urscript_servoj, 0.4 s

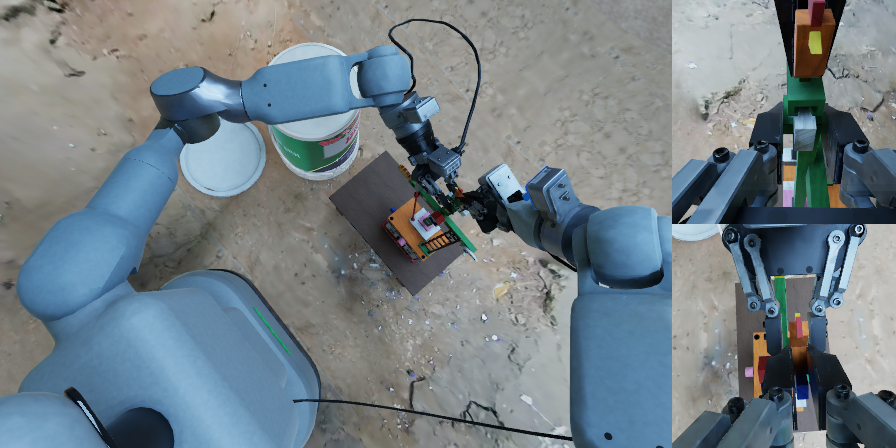R joints 64 63 -107 78 78 -17 -57, 549 -40 558, 1 49 -87, 100 -2 0, 10. L joints 0 -55 30 -74 -40 18 65, 548 -50 505, -3 -89 -46, -100 3 0, 21. Camera 274 3 1205, 9 11 -99, 77 -64 0
servoj([1.1151, 1.1057, -1.8604, 1.3600, 1.3662, -0.3035, -1.0001]) # right
rq_move(231) # right
servoj([-0.0004, -0.9657, 0.5253, -1.2922, -0.6895, 0.3178, 1.1332]) # left
rq_move(202) # left

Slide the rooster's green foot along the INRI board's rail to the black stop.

servoj([1.1212, 1.0917, -1.8676, 1.3653, 1.3572, -0.2953, -1.0086]) # right
rq_move(255) # right
rq_move(255) # left
